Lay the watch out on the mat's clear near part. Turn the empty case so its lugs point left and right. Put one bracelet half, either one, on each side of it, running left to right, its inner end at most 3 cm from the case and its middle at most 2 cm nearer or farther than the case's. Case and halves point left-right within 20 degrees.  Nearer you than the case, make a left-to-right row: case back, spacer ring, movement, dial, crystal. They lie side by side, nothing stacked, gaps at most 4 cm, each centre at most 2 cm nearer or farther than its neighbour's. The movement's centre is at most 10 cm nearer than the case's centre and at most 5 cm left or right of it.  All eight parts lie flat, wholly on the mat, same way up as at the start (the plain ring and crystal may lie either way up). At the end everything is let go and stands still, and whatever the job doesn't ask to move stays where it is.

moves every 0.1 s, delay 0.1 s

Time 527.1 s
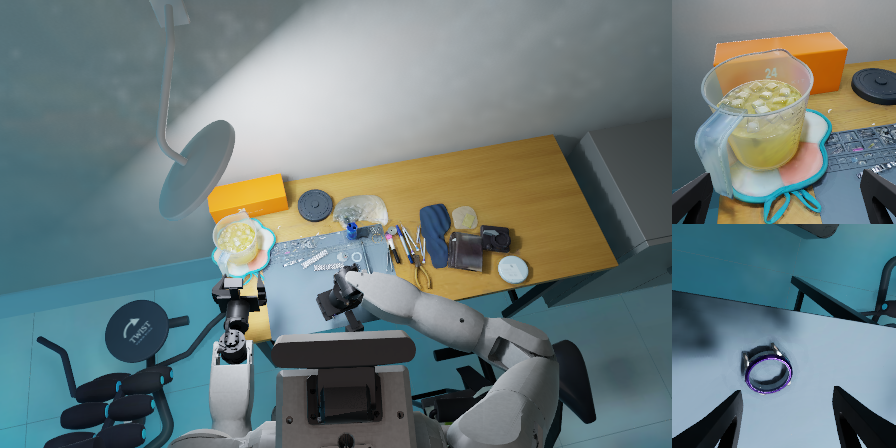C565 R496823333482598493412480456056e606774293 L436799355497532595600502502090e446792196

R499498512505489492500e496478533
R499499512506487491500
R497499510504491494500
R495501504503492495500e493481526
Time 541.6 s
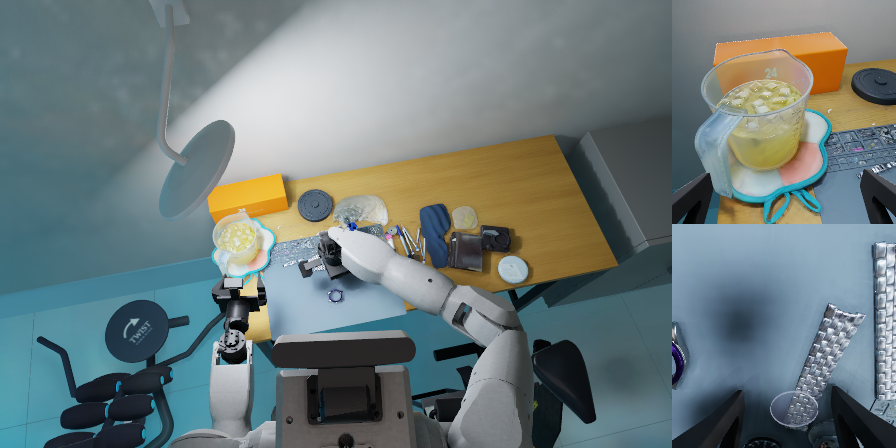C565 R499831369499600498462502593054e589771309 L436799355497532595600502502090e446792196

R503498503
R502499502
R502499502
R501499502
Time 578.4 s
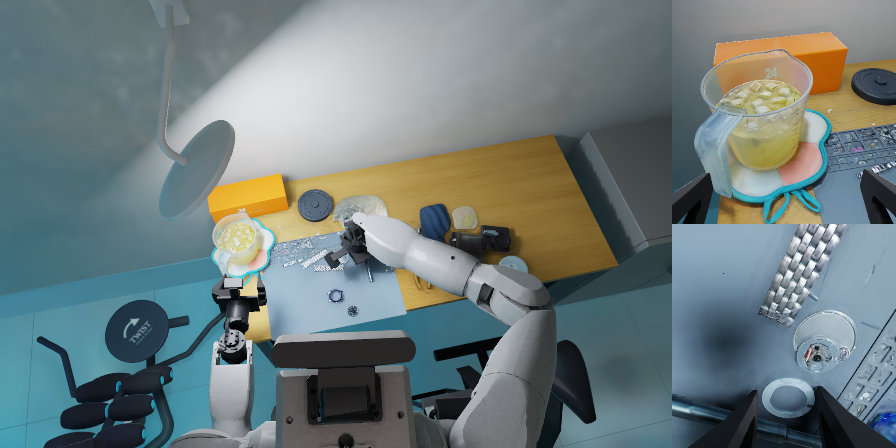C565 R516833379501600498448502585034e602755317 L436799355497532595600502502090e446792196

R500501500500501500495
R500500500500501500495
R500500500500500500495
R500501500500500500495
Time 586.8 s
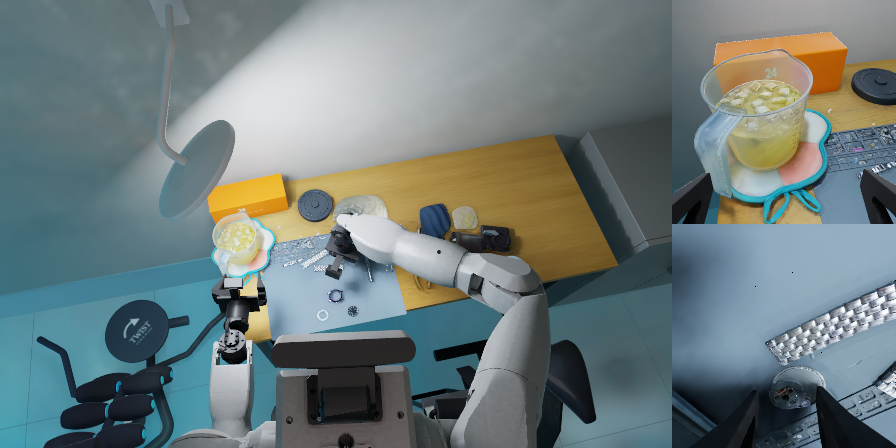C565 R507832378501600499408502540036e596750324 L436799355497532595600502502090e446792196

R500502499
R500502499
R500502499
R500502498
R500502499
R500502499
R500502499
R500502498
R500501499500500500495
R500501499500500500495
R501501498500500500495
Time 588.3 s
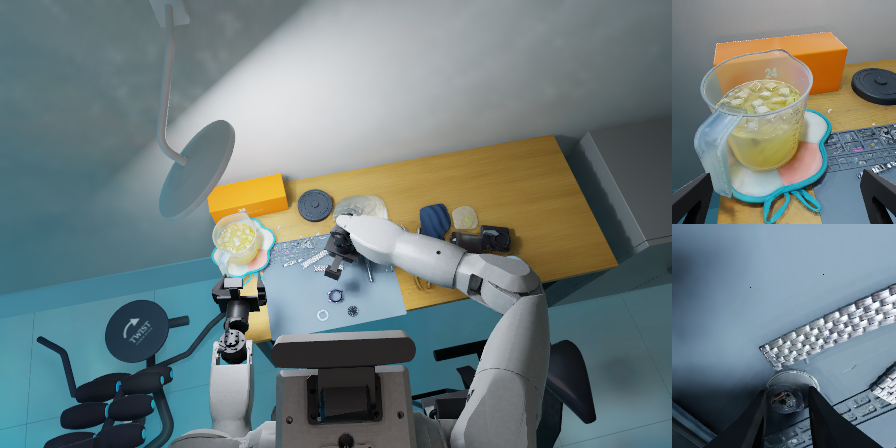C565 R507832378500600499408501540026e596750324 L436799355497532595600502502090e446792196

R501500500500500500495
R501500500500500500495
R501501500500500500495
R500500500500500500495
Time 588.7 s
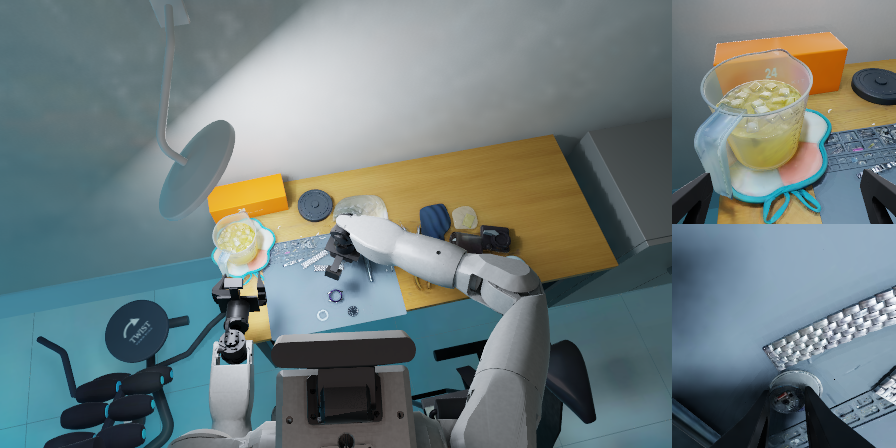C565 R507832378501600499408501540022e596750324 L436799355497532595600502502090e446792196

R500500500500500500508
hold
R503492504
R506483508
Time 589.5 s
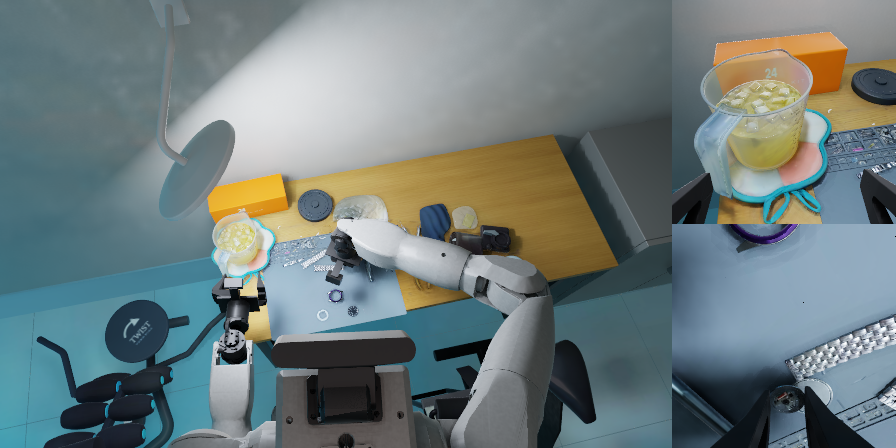C565 R507828372502600497408503539021e600749323 L436799355497532595600502502090e446792196

R494493477
R493494470
R492497467
R493496468
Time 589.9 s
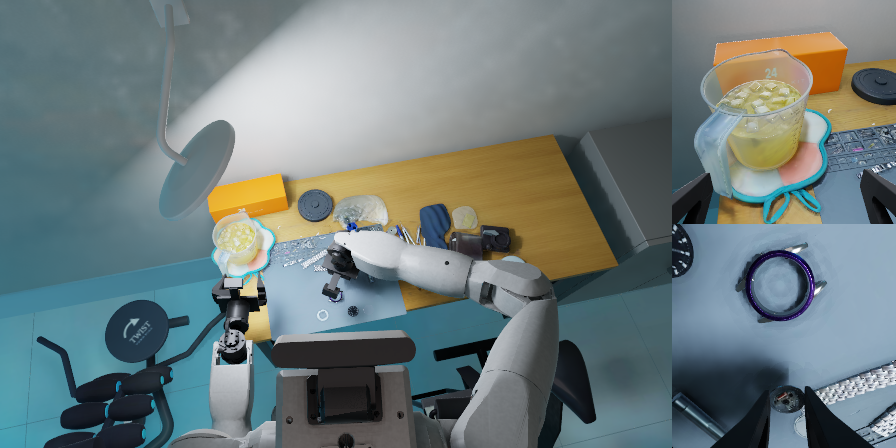C565 R505827359501600498408502540021e602750320 L436799355497532595600502502090e446792196

R493495471
R493494471e505508490
R493495470e504509490
R493497469
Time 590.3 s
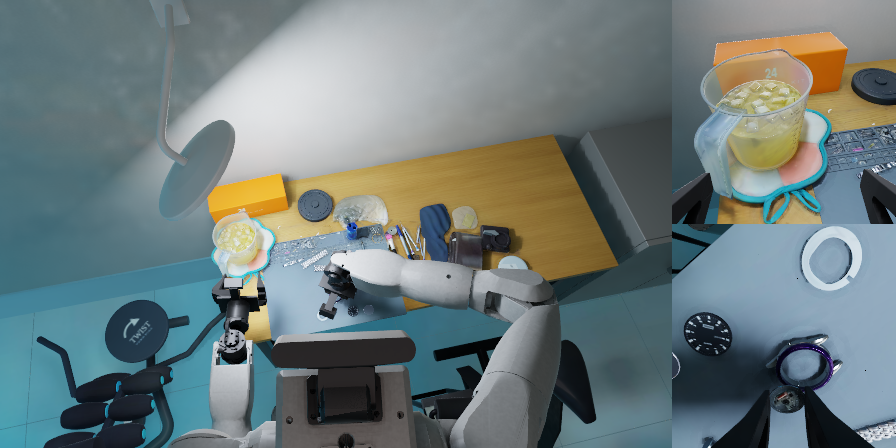C565 R503827347502600498408502539021e604753317 L436799355497532595600502502090e446792196

R495495484
R497496490
R497497490
R496497489
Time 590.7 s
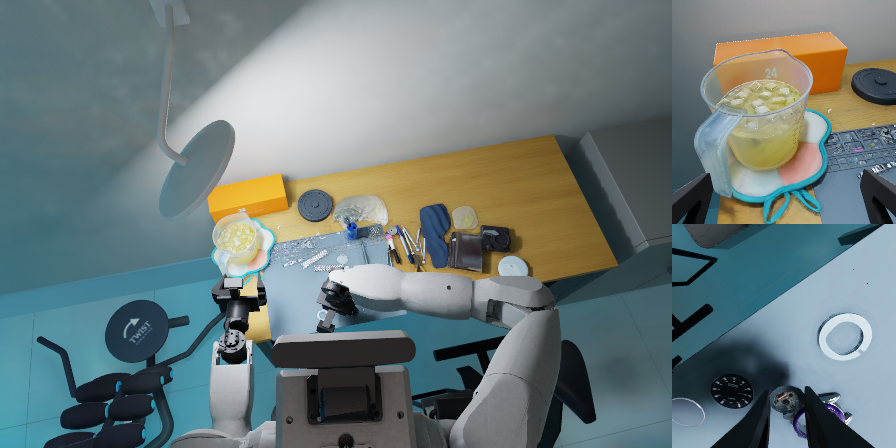C565 R501828337502600497408503539021e605755315 L436799355497532595600502502090e446792196

R496496494
R499502499
R499503505
R499503505
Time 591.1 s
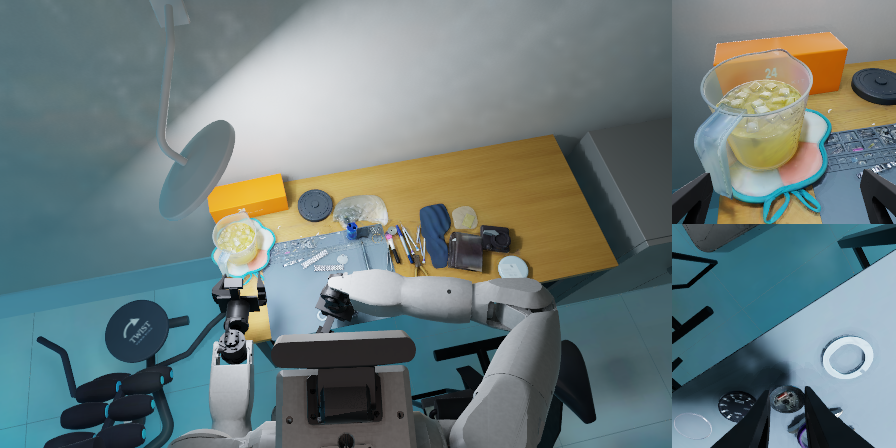C565 R501829334502600497408503539021e605757313 L436799355497532595600502502090e446792196

R498503505e498506496
R498503505e498507495
R498502503
R498500504
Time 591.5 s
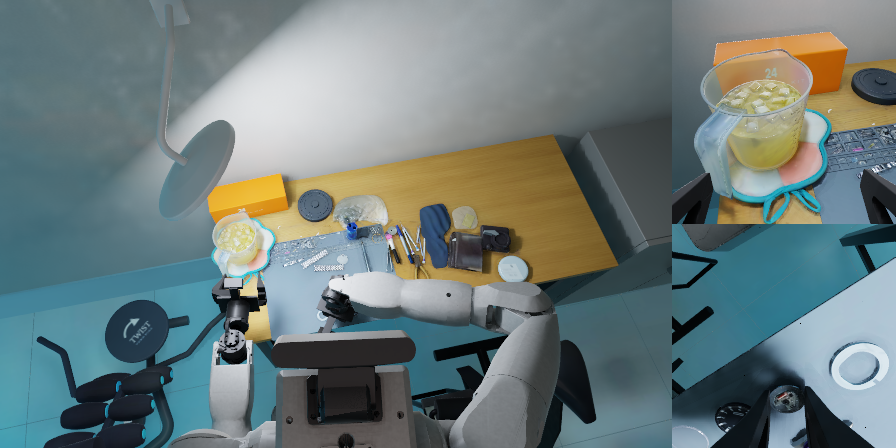C565 R502832334502600497408503540021e605758312 L436799355497532595600502502090e446792196

R497500505
R497499506
R497497508
R497497508
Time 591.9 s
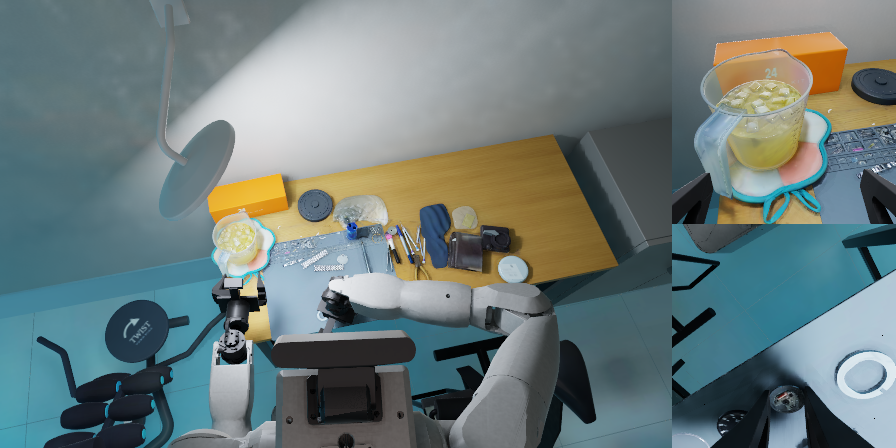C565 R502833333502600497408503540021e605759311 L436799355497532595600502502090e446792196

R497497508
R497497508
R497497508
R497497508
R497497508
R497493508
R497489508
R497492508
R498498507
R498501506
R498499506
R498497508
R498497508
R498497508
R498497508
R498497508
R497497508
R498497508
R498497508502501501516
R498496508502501501516
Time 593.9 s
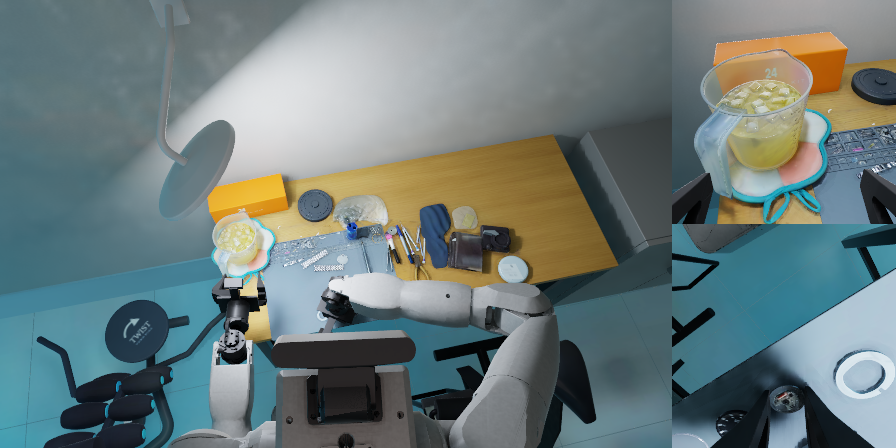C565 R502833333503600496408504540027e605759311 L436799355497532595600502502090e446792196

R499488508502500502510
R501479507502500502500
R503478518
R503480535
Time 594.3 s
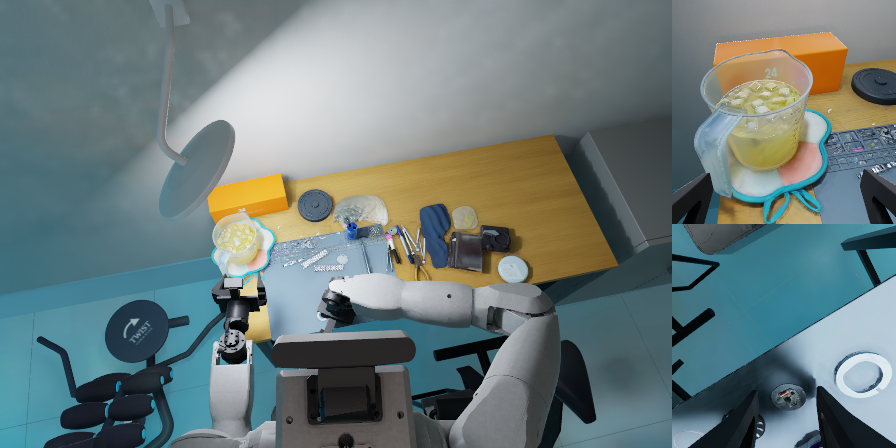C565 R502831332502600496408503539036e605758312 L436799355497532595600502502090e446792196

R503486547503501501500
R503491546
R501494537
R499494537
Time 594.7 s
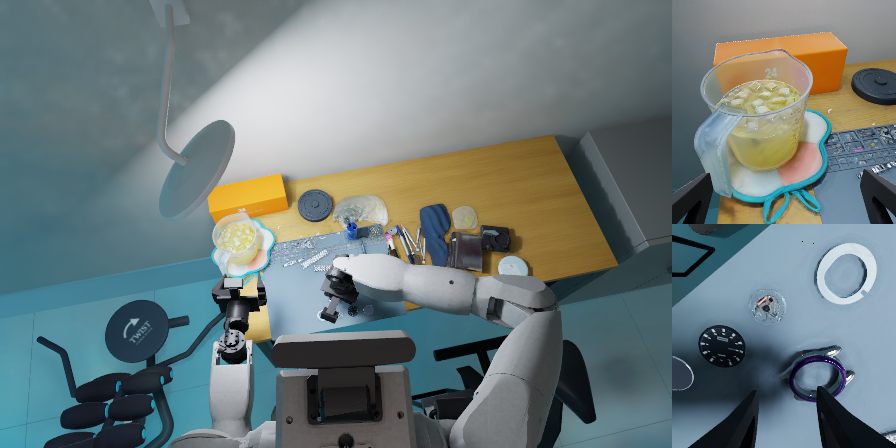C565 R505827350502600498409503540036e605755315 L436799355497532595600502502090e446792196

R499493539
R499493536
R499492538
R499491538
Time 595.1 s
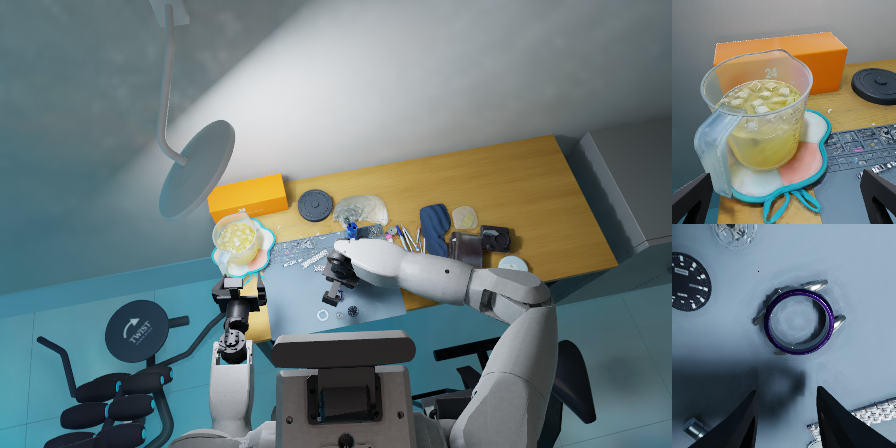C565 R506829359503600497408504540036e602754318 L436799355497532595600502502090e446792196

R499492535
R498492525
R497493521
R497495519
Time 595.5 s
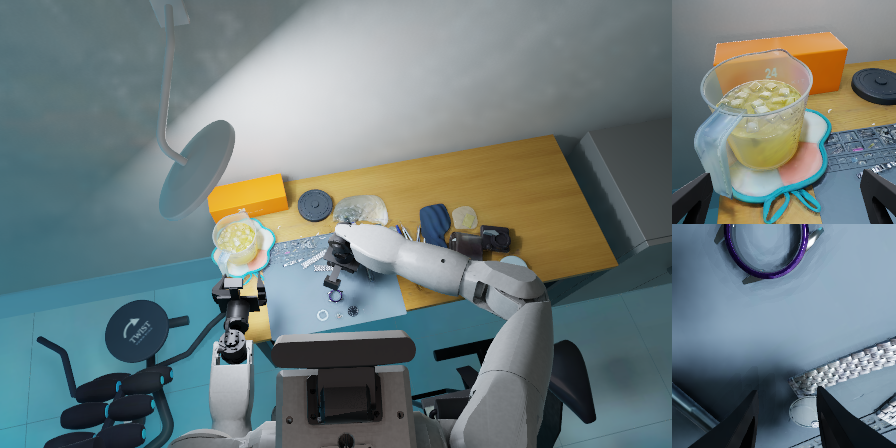C565 R506829370503600497408504540036e599752321 L436799355497532595600502502090e446792196

R496495518
R497494516
R496493514
R496495510
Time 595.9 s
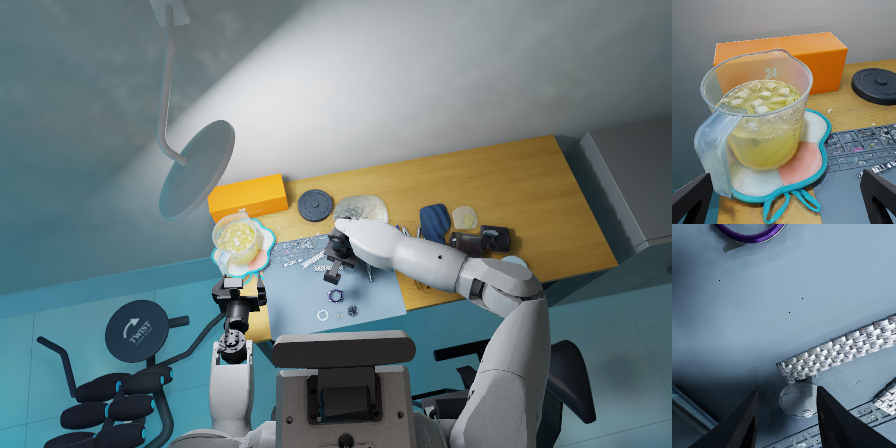C565 R507830374503600497408504540036e597752322 L436799355497532595600502502090e446792196

R496498507
R496500506
R497499506
R496496505
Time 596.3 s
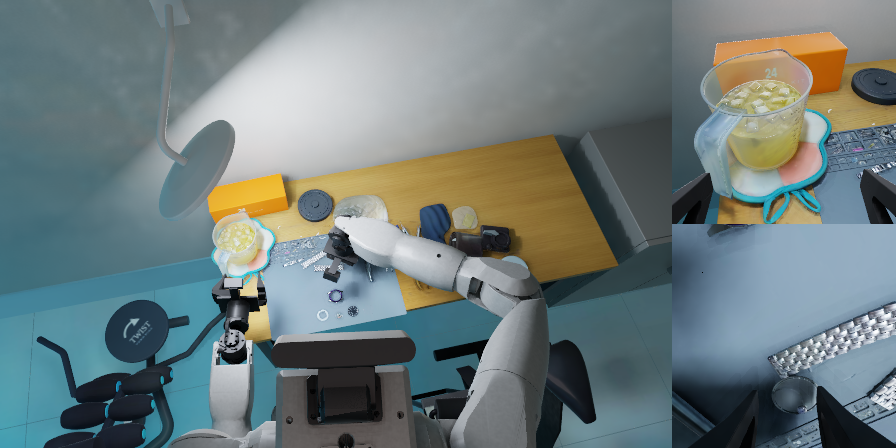C565 R506831375502600498408503540036e596752322 L436799355497532595600502502090e446792196

R497495504
R497494505
R497494505
R497494505
R497494505
R498495504
R498497503
R498498501
R499499501
hold
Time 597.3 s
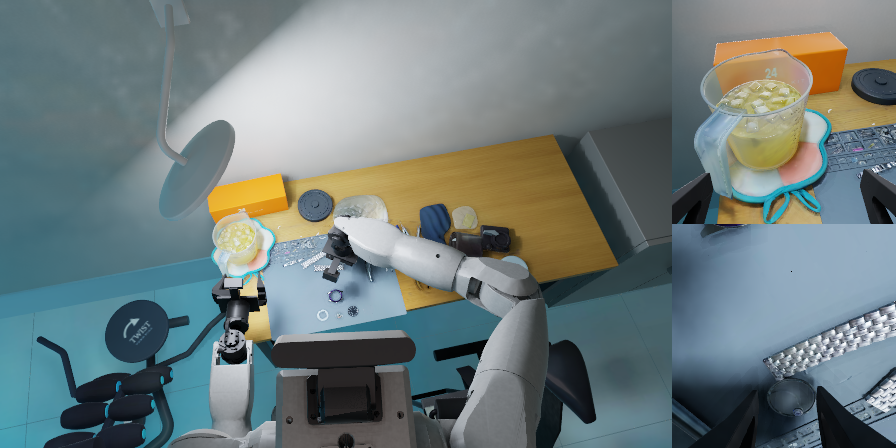C565 R505831375501600498408502540036e596753322 L436799355497532595600502502090e446792196

hold
R500501501500500500512
R501502502500500500512
R501505501500500500507
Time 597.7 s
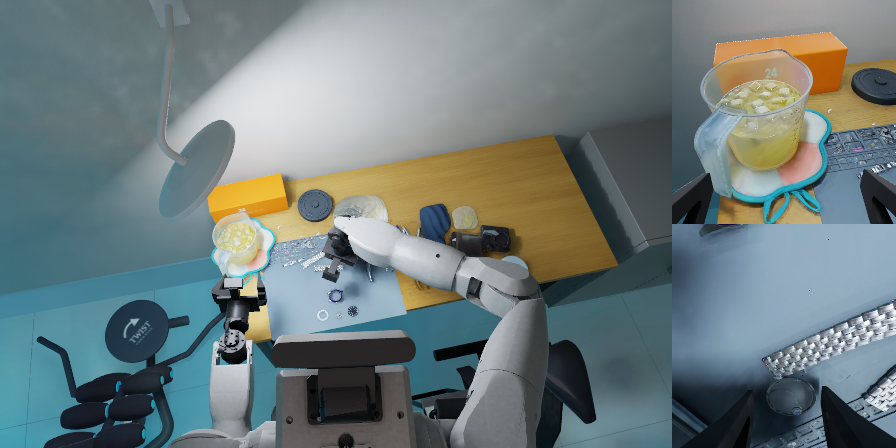C565 R505831376501600498408502540047e596753322 L436799355497532595600502502090e446792196

R500507500
R500508499
R499509499
R500507499
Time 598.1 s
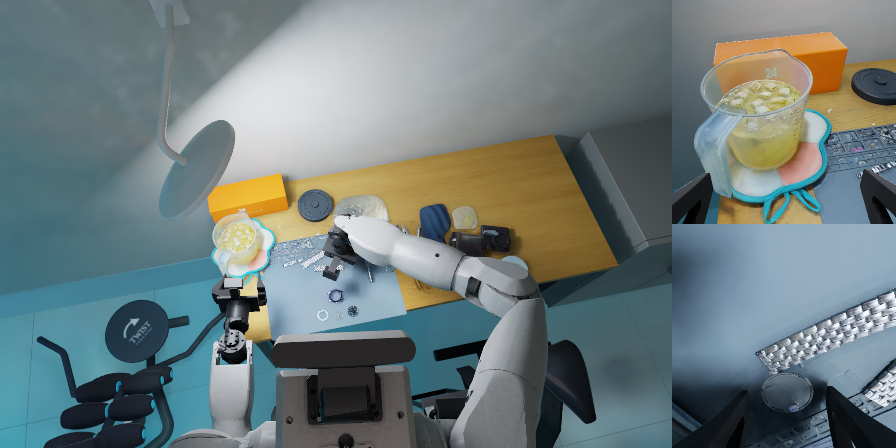C565 R505832378501600499408501540048e595753322 L436799355497532595600502502090e446792196

R500505498
R500503498
R500502498
R499502498
R500502498
R500502498
R500502498
R500502498
R500502498
R500501498
R500501498
R500501499500500499495
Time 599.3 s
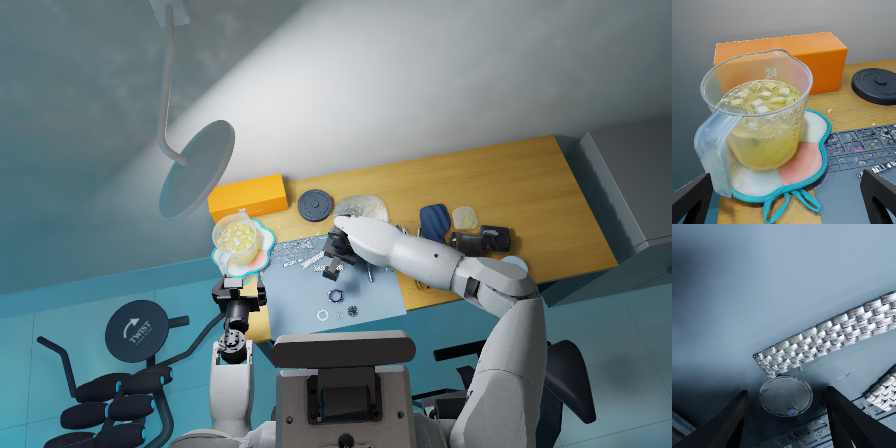C565 R505833378501600499408501540048e595753322 L436799355497532595600502502090e446792196

R500501499500500500495
R499500499500500500495
R500501500500501500495
R500500500500500500495
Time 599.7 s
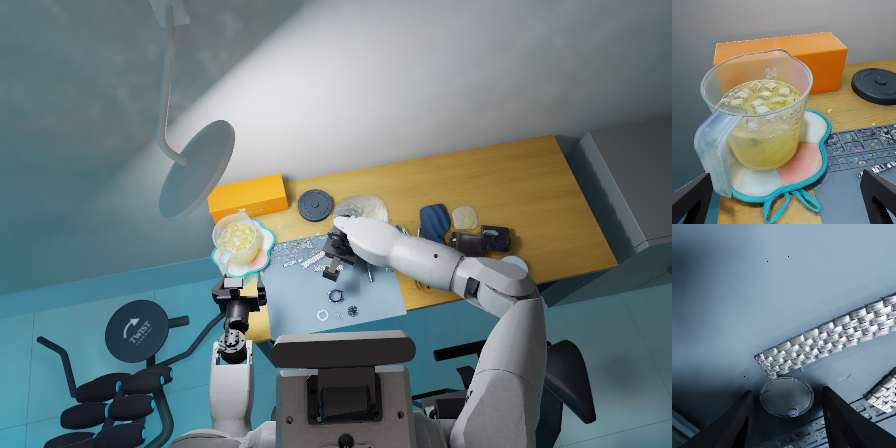C565 R505833377502600499408502540041e595753322 L436799355497532595600502502090e446792196

R500500500500500500495
R500500500500500500495
R499500500500500500495
R499500500500500500495
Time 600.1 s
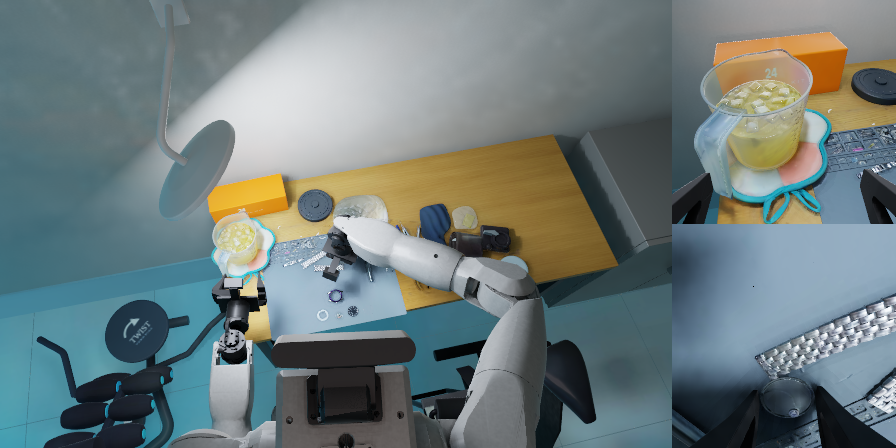C565 R505833377502600499408502540034e595753322 L436799355497532595600502502090e446792196

R500500500500500500495
R500501500500500500495
R499500500500500501495
R502491505500500501495
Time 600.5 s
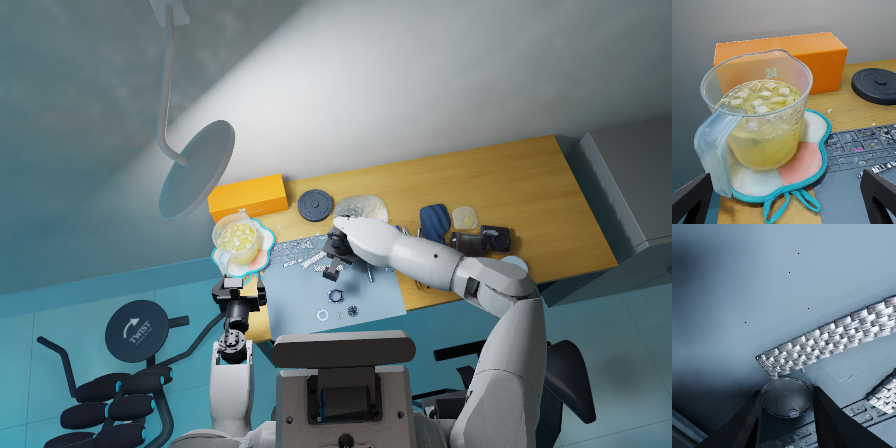C565 R505833377502600499408502540032e595753322 L436799355497532595600502502090e446792196

R506482509500501500508
R497478497500505500500
R489478485501509500500
R488483488501506501500
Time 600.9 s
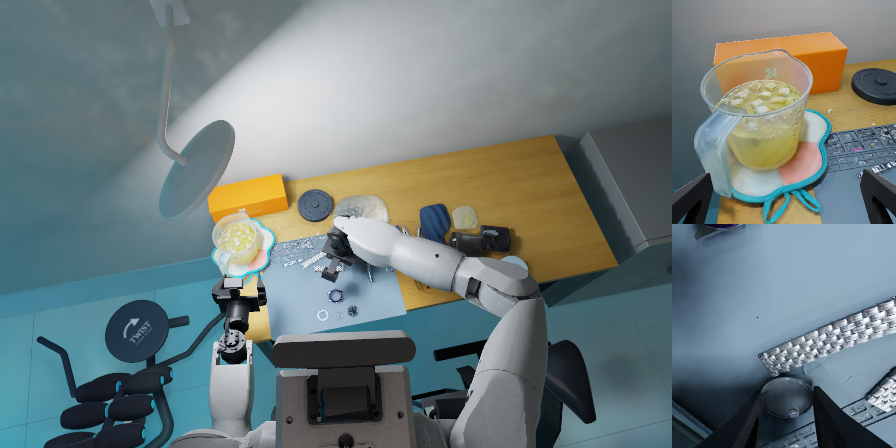C565 R504829374501600498411502546032e595753322 L436799355497532595600502502090e446792196

R488491485501505500500
R486495478500507499500
R482496473500506499500
R480496472500506500500
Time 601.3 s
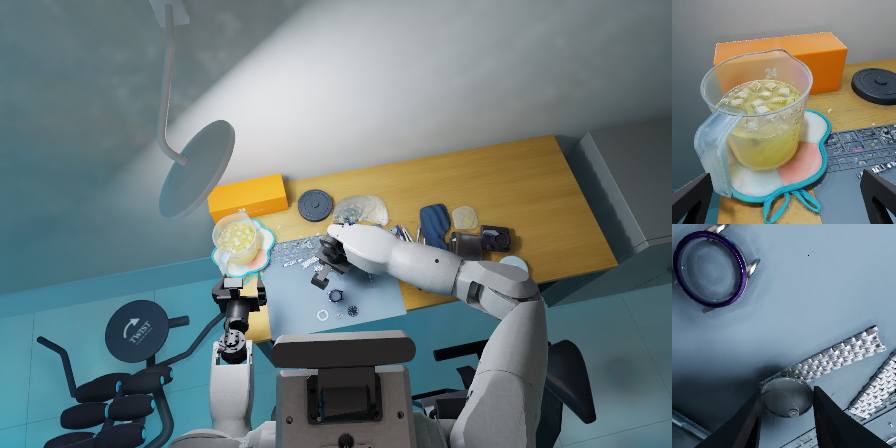C565 R499827367501600498415502553032e595754321 L436799355497532595600502502090e446792196

R479495473501507500500
R481494475501507500500
R480495475500506500500e492501503
R479495473500507500500e491501504
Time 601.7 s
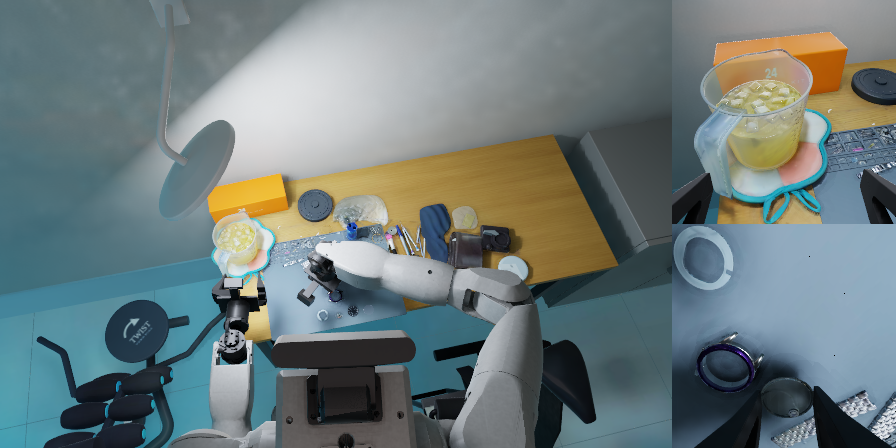C565 R491828353501600498422502562032e592758319 L436799355497532595600502502090e446792196

R480494476501506500500
R479491478501506501500
R479493476501507500500
R481494476500507500500
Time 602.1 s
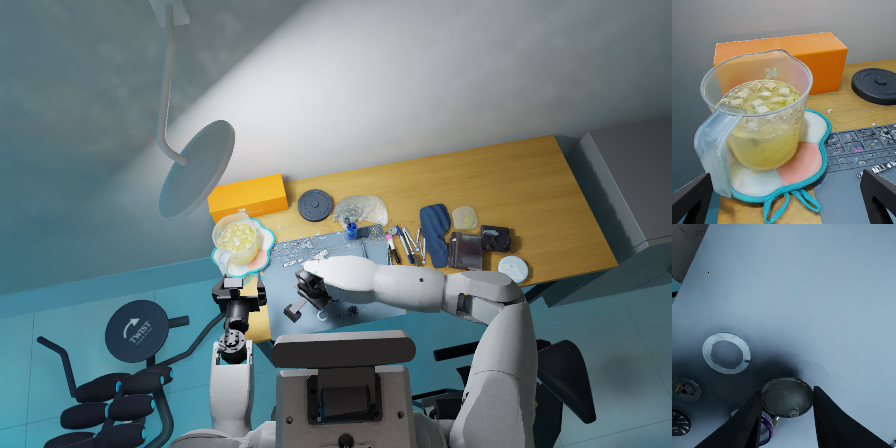C565 R484827342501600499429502570032e589761319 L436799355497532595600502502090e446792196

R488496484500503500500
R491497489500504500500e494501502
R491498491501507500500
R490497492501507500500
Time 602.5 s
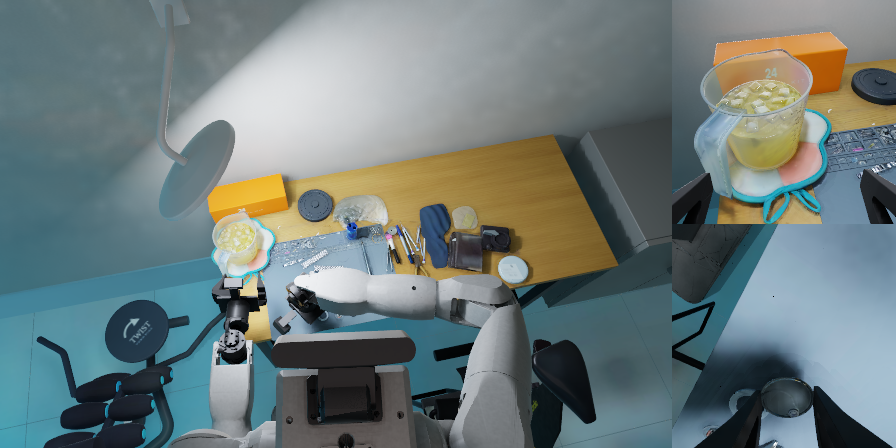C565 R480828334502600497434503575032e585763318 L436799355497532595600502502090e446792196

R492496495500504500500
R496499499500505501500
R499503504501508501500
R501505503501508500500
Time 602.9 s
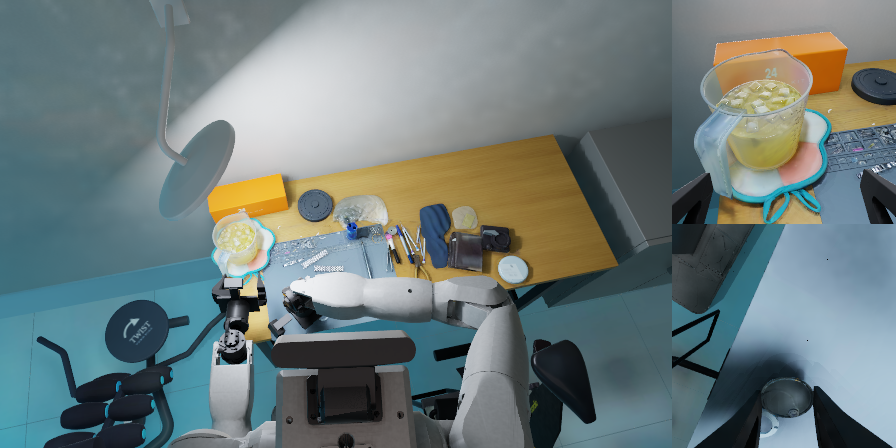C565 R477829331500600497440502580032e584765317 L436799355497532595600502502090e446792196

R501505504500504499500
R501503505
R500500506e499505495
R499499505e499506494
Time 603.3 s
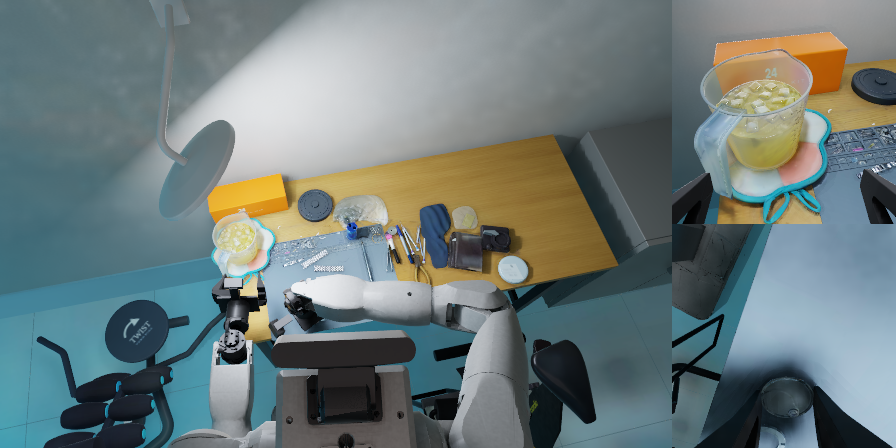C565 R478832332502600498443503582032e584767316 L436799355497532595600502502090e446792196

R499502501
R500501502
R500498503
R501498503
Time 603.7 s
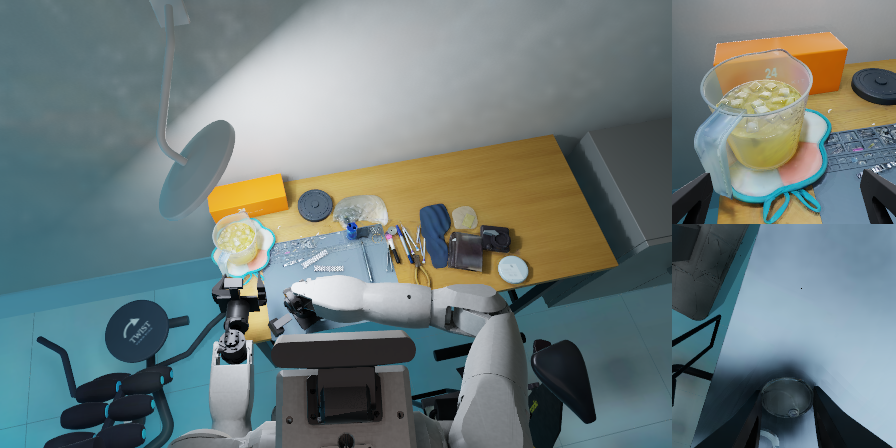C565 R478833332501600498443502582032e583768314 L436799355497532595600502502090e446792196

R500498503
R500498503
R500498503
R500498503
R500498502
R500499502
R500499501501501500514
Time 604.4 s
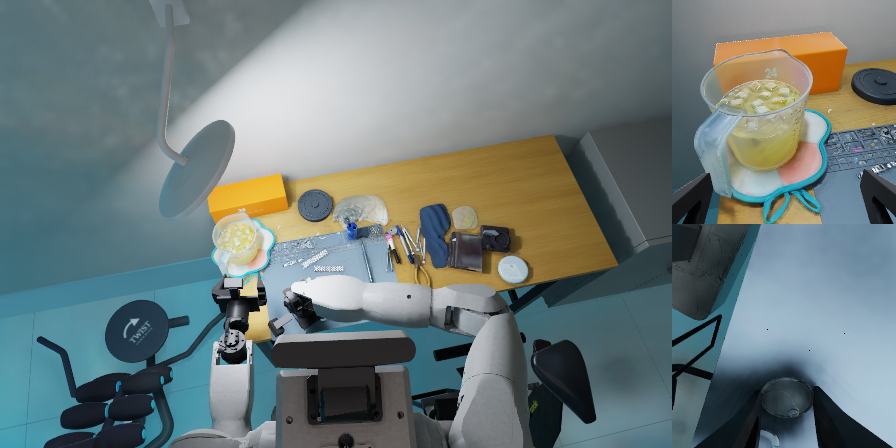C565 R478833332501600497443503582032e583768314 L436799355497532595600502502090e446792196

R501499501500500500511
R502490504500500501506
R503482505
R507482518501506500500
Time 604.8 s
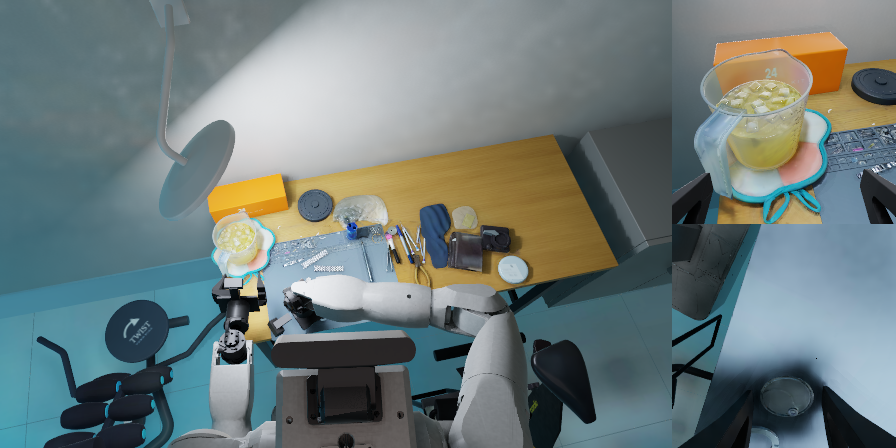C565 R478832332501600497443503582043e583768314 L436799355497532595600502502090e446792196

R514485531501512500500
R514492526501511500500
R516499524500510499500
R516501526499510499500
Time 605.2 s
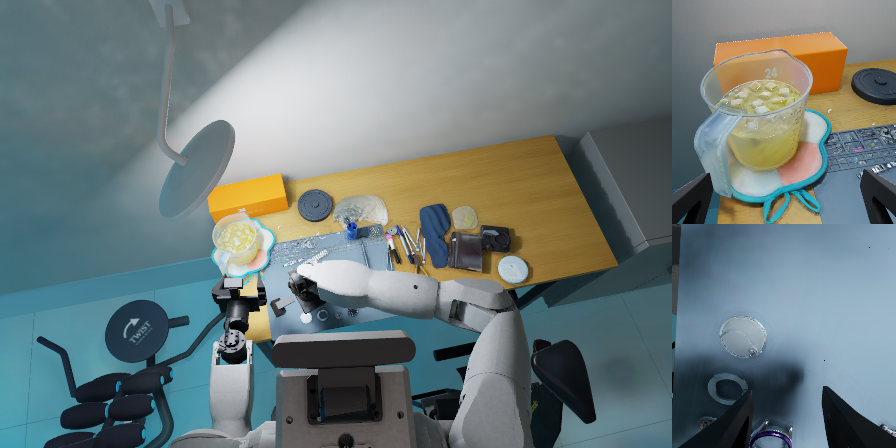C565 R482826344500600499455501589043e586765316 L436799355497532595600502502090e446792196

R518501531499511499500
R513500522500507500500
R514502522500507500500e503502497
R514500526500509500500
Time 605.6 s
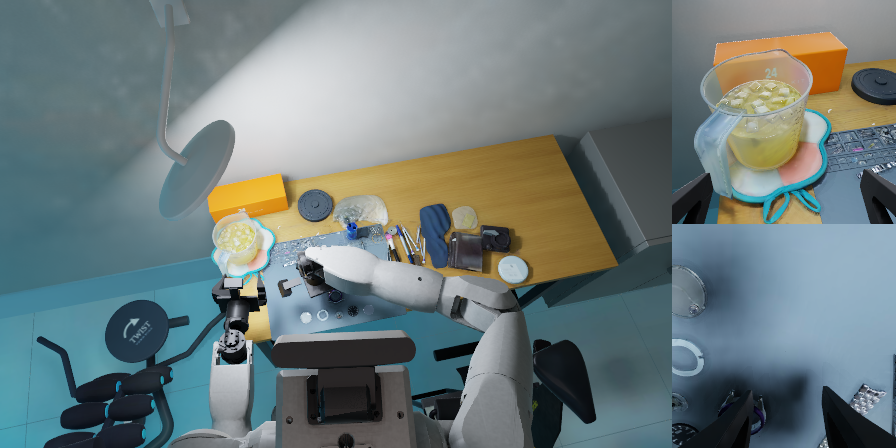C565 R486825355500600499466501594043e587764316 L436799355497532595600502502090e446792196

R515502526499509500500
R512502521499507499500
R510501517500508500500
R508501515500508500500
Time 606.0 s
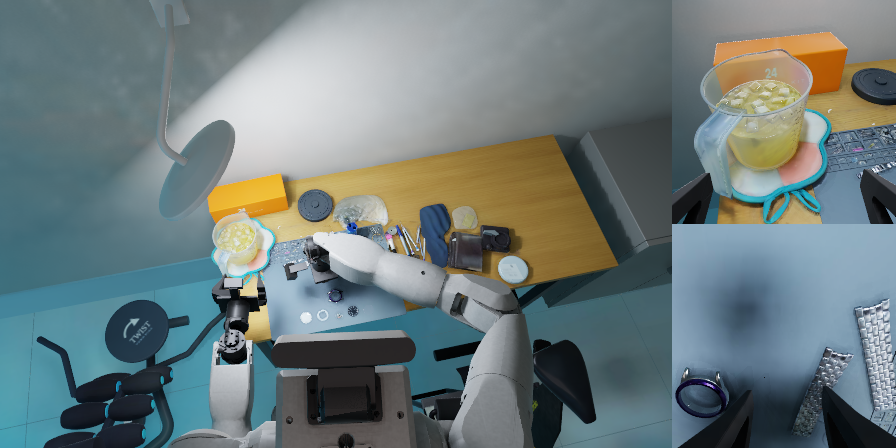C565 R491827364501600498477502597043e587765316 L436799355497532595600502502090e446792196

R506502511500507500500
R505502509500506500500
R504502507500505500500
R503502504499504500500
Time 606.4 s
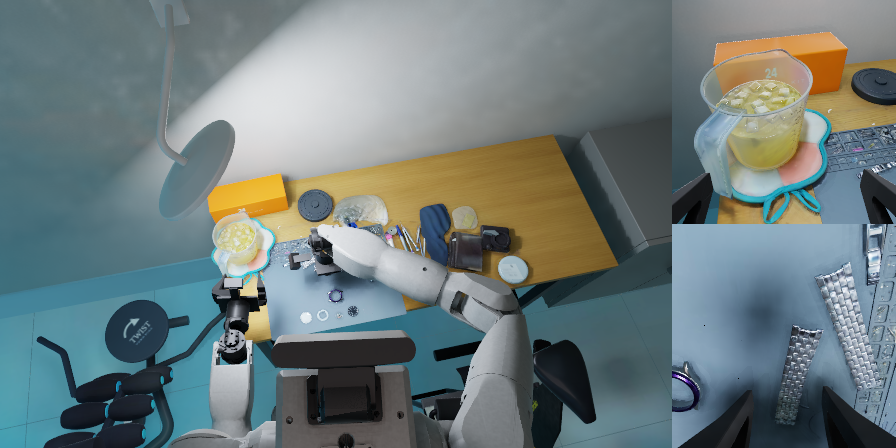C565 R494827369501600499485501599043e587765316 L436799355497532595600502502090e446792196

R501504501499505500500e496510493
R499506499500506500500e490522483
R497510494499506500500
R496514488498505501500
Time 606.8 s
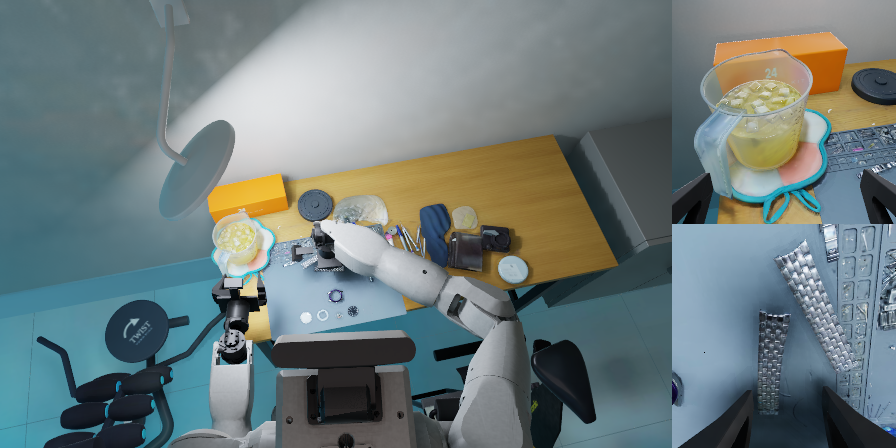C565 R495827373500600501493499600043e585770312 L436799355497532595600502502090e446792196

R496511489498503501500
R497505493
R498500498
R499496503
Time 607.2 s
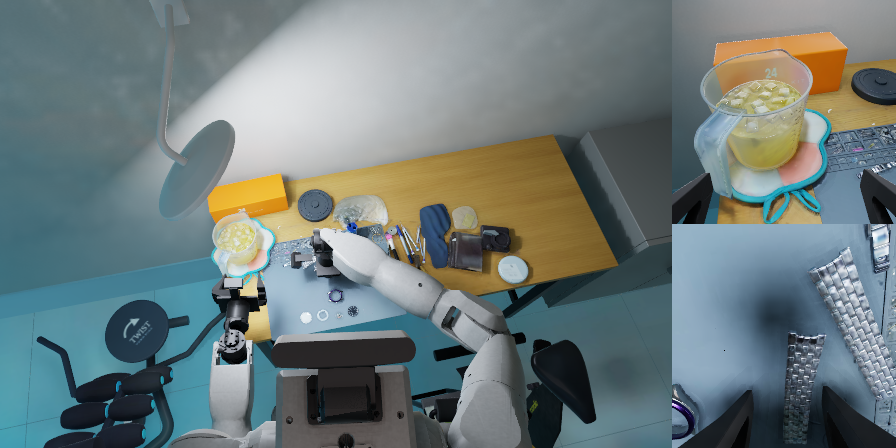C565 R494831368500600497495503600043e582775307 L436799355497532595600502502090e446792196

R499497502
hold
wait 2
R501502500500504501495
R502505500500508503495
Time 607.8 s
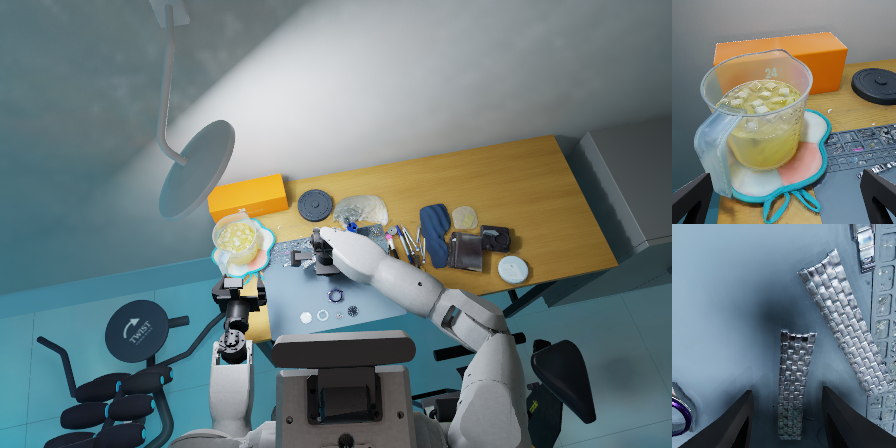C565 R494830370500600499497501600042e582776306 L436799355497532595600502502090e446792196

R499509495499506503494
R496517484497501501500
R496513490
R499509498
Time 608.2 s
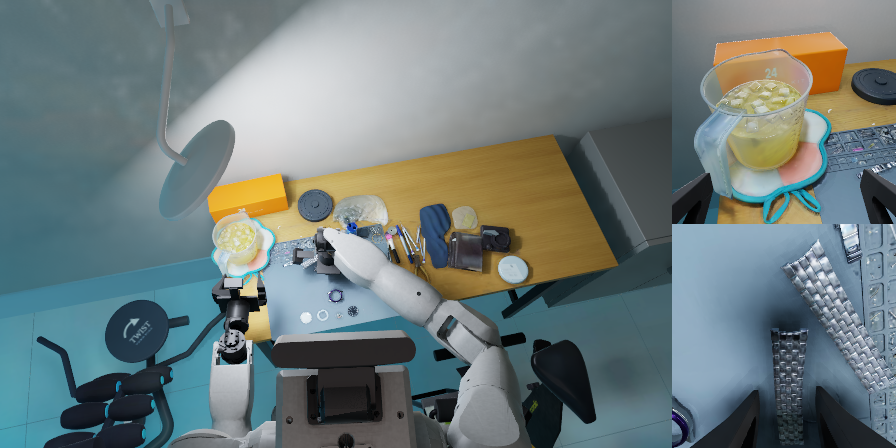C565 R494833368497600498503502600035e579781301 L436799355497532595600502502090e446792196

R500505501
R501503501
R501502501
R501502500e497503497
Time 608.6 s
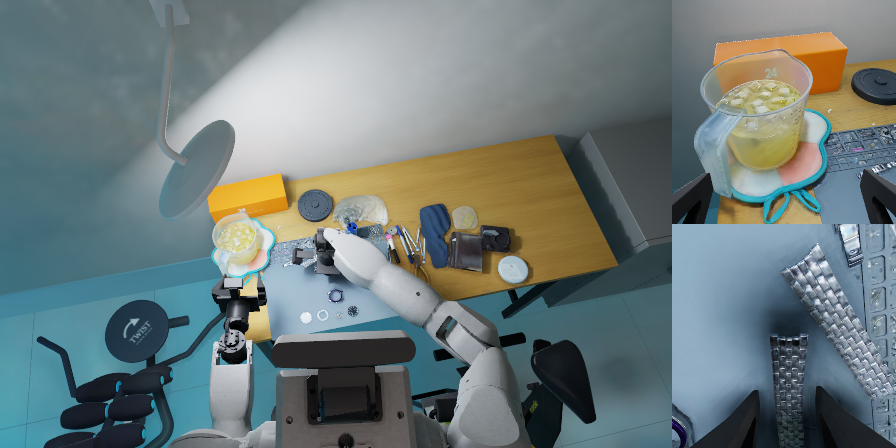C565 R494833369497600498504502600035e578781300 L436799355497532595600502502090e446792196

R501502500
R500503498
R500502499
hold
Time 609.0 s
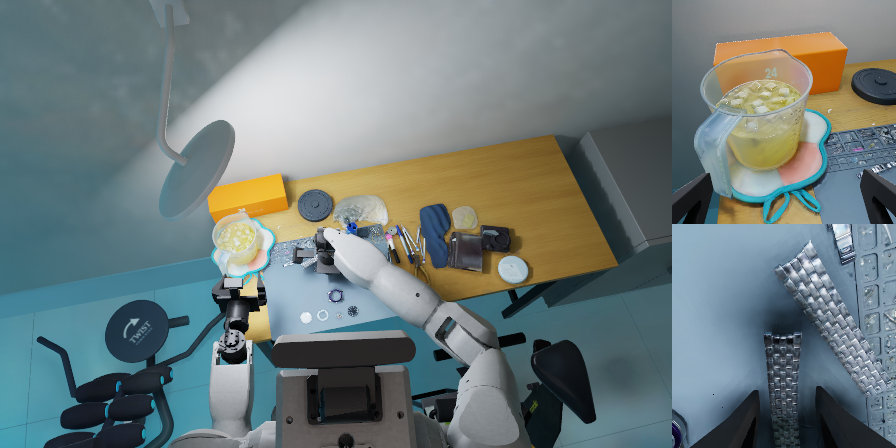C565 R494833370497600499504501600035e578782300 L436799355497532595600502502090e446792196

R500501499499500500495
R500500499500500500495
R500500500500500500492
R500500501500500500492
R500500501501500500492
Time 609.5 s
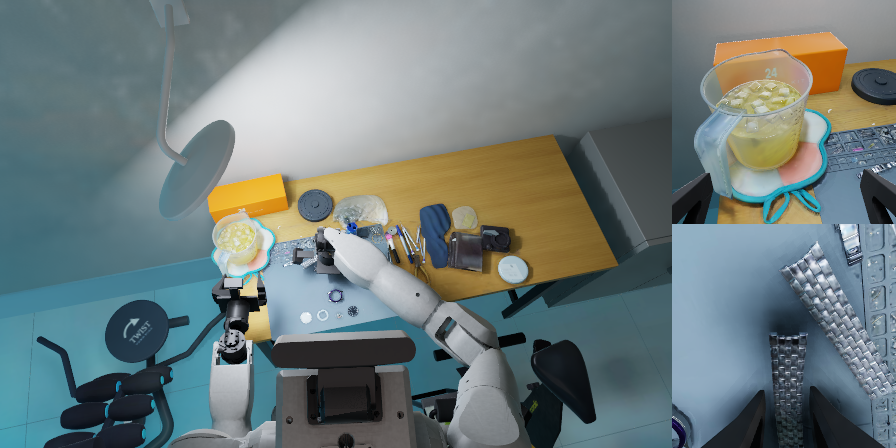C565 R494833369496600498504503600024e578782300 L436799355497532595600502502090e446792196

R500500501501500500492
R501500501501500500492
R501500502501500499492
R501500502501500499493
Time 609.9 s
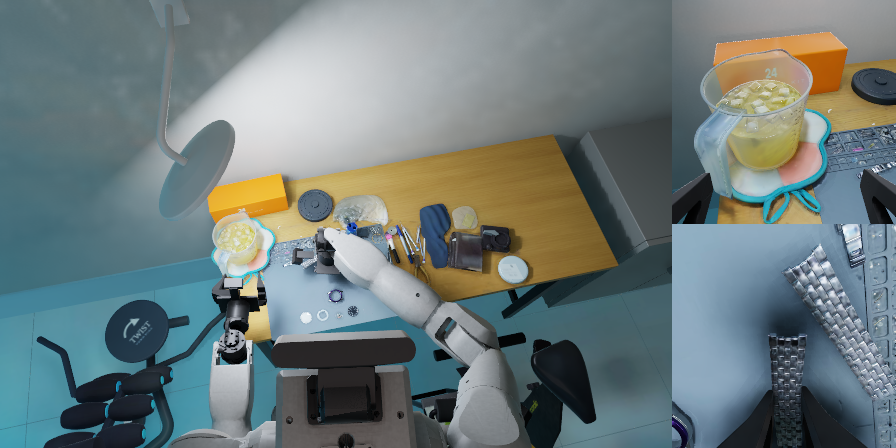C565 R494833369496600498504502600017e578782300 L436799355497532595600502502090e446792196

R501500502501500499495
R501500501500500500506
hold
R503491505
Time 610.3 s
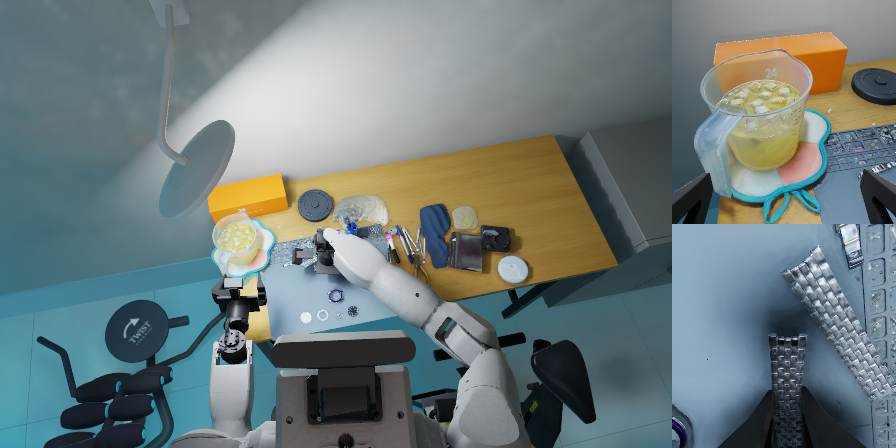C565 R494833369497600498503502600017e578781300 L436799355497532595600502502090e446792196

R505482509
R497480496500498500500
R488478484501496500500
R481485473500495501500
R477496467499495501500
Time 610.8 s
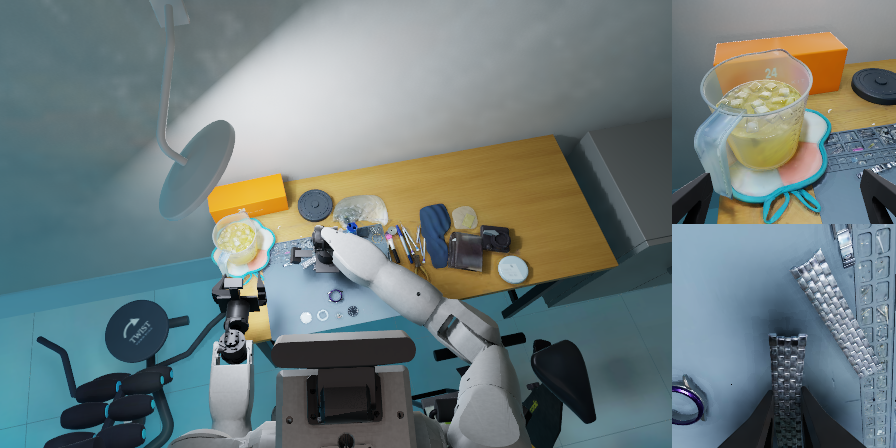C565 R492825367498600501499499600017e578781300 L436799355497532595600502502090e446792196

R478501469498496501500
R478500470498496502500
R479497471499496502500
R481495475500497501500
